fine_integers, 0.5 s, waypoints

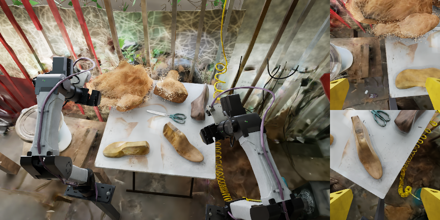R 255 -182 252, 36 25 -90, 59 -80 1, 85. L 281 352 303, 46 0 -89, 0 -100 1, 94. Camera -206 -70 1028, 56 11 -82, 19 -98 0
25548,-18184,25184,-27906,-9214,-6507,8464,28060,35186,30311,30468,72,7491,9440

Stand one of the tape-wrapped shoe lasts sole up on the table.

24648,-1429,19772,-23008,-16897,-5140,8414,28058,35186,30311,30468,72,7489,9440
